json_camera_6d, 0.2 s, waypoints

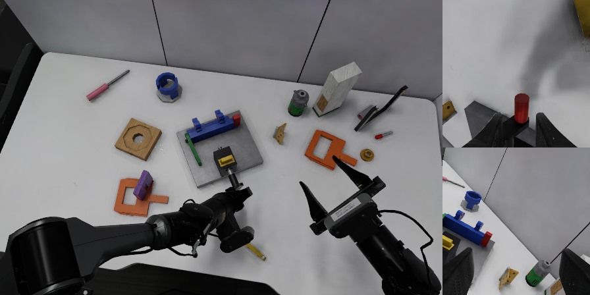R 185 52 622, -48 -72 51, 75 -64 -20, 68. L 30 126 824, 36 -7 93, -80 49 34, 26. Camera 870, 0 -38 -92
{"right": {"position": [0.185, 0.052, 0.622], "rotation": [-0.468, -0.280, -0.838, 0.745, -0.635, -0.203], "gripper": 0.068}, "left": {"position": [0.030, 0.126, 0.824], "rotation": [0.487, 0.866, -0.117, -0.798, 0.495, 0.345], "gripper": 0.026}}

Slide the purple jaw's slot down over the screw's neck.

{"right": {"position": [0.198, -0.007, 0.634], "rotation": [-0.495, -0.292, -0.818, 0.762, -0.597, -0.249], "gripper": 0.092}, "left": {"position": [-0.002, 0.125, 0.800], "rotation": [0.560, 0.808, -0.181, -0.745, 0.587, 0.316], "gripper": 0.026}}
